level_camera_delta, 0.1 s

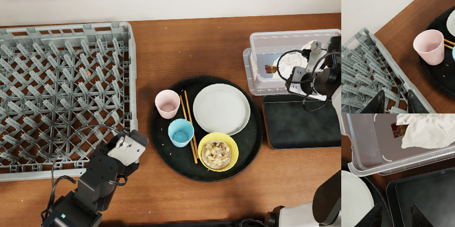R 342 719 372, -10 89 45, 96 20 -19, 27. L -113 676 211, 22 41 89, 79 45 -41, 23. Camera 885, 0 93 37, 100 0 0

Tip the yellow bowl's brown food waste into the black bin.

R470492465500484500501 L500500500500500500499
